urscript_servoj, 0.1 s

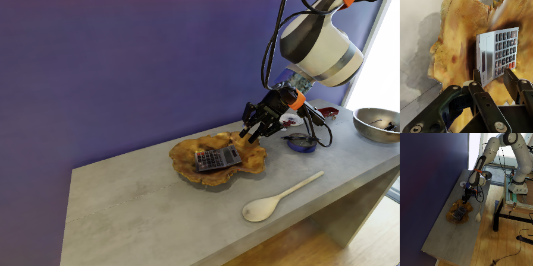R joints -10 40 47 -123 56 180 -9, 514 377 98, 16 59 -79, 37 71 60, 35. Camera 146 739 442, 74 -39 -54, -49 -87 -4
servoj([-0.1724, 0.7048, 0.8149, -2.1538, 0.9780, 3.1424, -0.1508])
rq_move(153)

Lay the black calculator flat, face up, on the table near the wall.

servoj([-0.1469, 0.7318, 0.7999, -2.1295, 0.9704, 3.1540, -0.1488])
rq_move(154)
